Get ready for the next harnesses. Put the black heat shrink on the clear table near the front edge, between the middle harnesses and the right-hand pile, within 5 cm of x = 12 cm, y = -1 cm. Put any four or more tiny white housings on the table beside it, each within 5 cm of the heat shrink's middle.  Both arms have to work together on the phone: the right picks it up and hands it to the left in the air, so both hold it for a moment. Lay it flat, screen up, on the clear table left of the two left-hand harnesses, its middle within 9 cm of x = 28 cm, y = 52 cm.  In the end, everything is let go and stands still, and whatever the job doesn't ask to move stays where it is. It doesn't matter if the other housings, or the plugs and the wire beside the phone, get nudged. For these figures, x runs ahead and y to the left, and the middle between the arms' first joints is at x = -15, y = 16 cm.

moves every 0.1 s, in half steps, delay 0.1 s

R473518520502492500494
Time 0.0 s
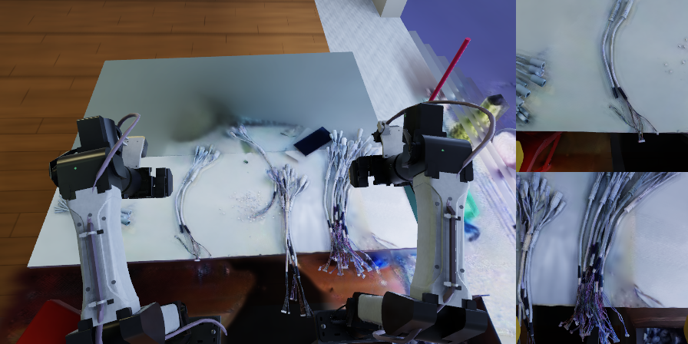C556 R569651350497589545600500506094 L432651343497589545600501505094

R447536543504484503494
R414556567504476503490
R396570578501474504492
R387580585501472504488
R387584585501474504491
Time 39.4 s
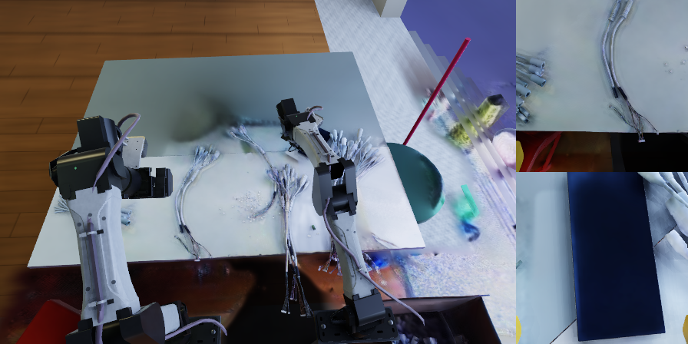C556 R543716428536582544577500436093 L432652343497589545600501505094

R548536503492482497500
R542520502496486499500
R518506504500490502500
R502504498500490502500
R499504494497492504500
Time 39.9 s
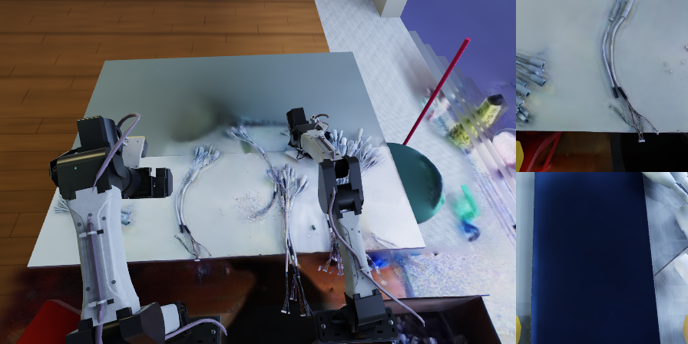C556 R550727430536581546580498440093 L432652343497589545600501505094

R499502490494492503500
R500502488494492503500
R499502490494492503500
R500502488492494503500
R498502488492494503500
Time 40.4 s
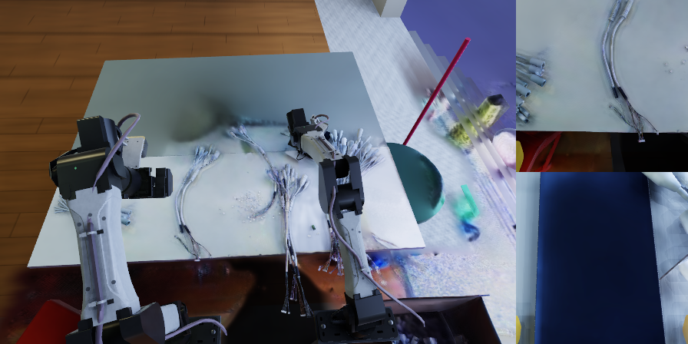C556 R550727431536581547580499440093 L432652343497589545600501505094

R497500492494494503500
R497500494495494503500
R497500494
R497500495
hold
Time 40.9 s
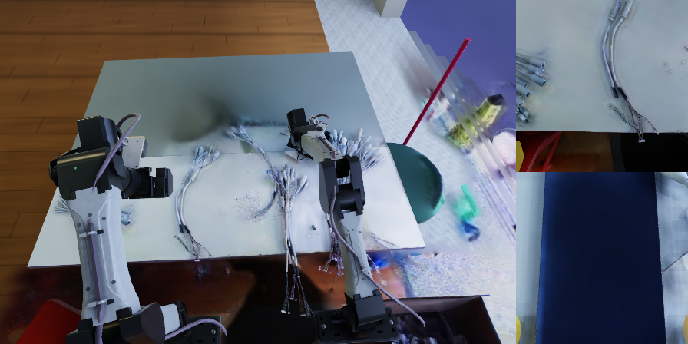C556 R549727430533582546582499443093 L432652343497589545600501505094

hold
hold
R502500500500502500460
R502500500500502500460
R504500503500502498460
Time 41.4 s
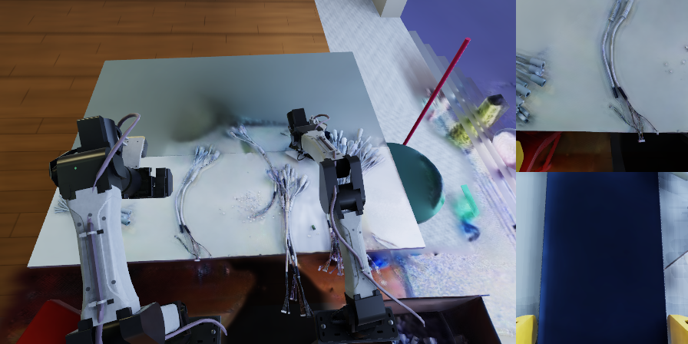C556 R549727430532583546583499444071 L432652343497589545600501505094

R504500503502502498460
R504500503502502498460
R504500501500502498460
R484494498
R464486499
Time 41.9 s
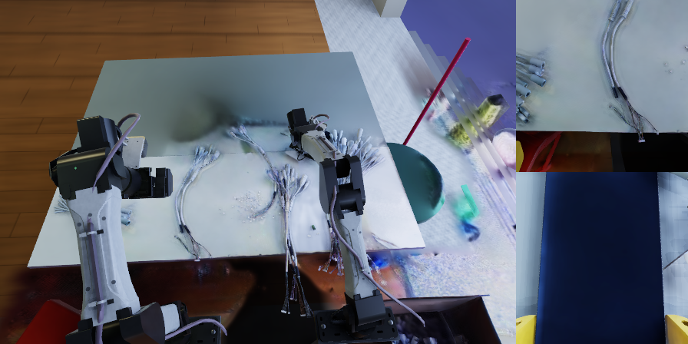C556 R549727429532583546583499444070 L432652343497589545600501505094

R465444505504478499490 L518518517502518498500
R464404513508454501490 L537536536505538495500
R463374505508426501490 L559556551507560491500
R458344498512408504490 L579566558508576489500
R448356485517398506490 L588574563506584487500
